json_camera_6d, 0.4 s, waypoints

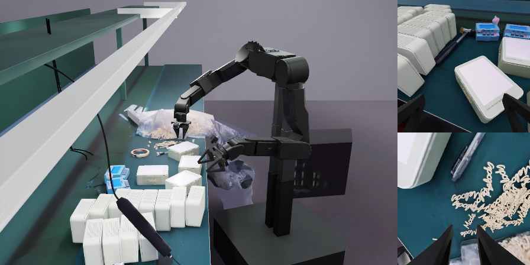R -102 23 2230, -5 96 29, -96 -12 25, 31. L 24 145 1702, -85 49 -18, -36 -29 89, 99. Camera 840, 0 -94 -34
{"right": {"position": [-0.102, 0.023, 2.230], "rotation": [-0.273, 0.264, -0.925, -0.961, -0.122, 0.248], "gripper": 0.031}, "left": {"position": [0.024, 0.145, 1.702], "rotation": [-0.381, -0.821, -0.425, -0.356, -0.294, 0.887], "gripper": 0.099}}

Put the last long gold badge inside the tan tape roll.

{"right": {"position": [-0.036, 0.017, 2.276], "rotation": [-0.026, 0.338, -0.941, -1.000, -0.012, 0.023], "gripper": 0.031}, "left": {"position": [0.024, 0.146, 1.703], "rotation": [-0.381, -0.821, -0.424, -0.356, -0.294, 0.887], "gripper": 0.099}}
